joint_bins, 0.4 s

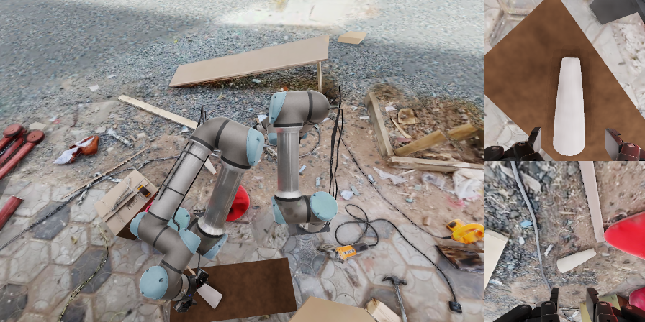R joints 86 -38 109 -158 -46 -95, 570 -15 283, 0 70 -72, -100 -1 -1, 34. L joints 236 -139 150 -102 -73 -85, -257 221 536, -18 -23 -96, 78 -63 0, 73. Camera -194 35 1471, 46 -3 -89, -10 -99 -2

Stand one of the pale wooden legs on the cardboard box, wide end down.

128 128 128 128 128 128 98 118 134 149 104 133 118 215
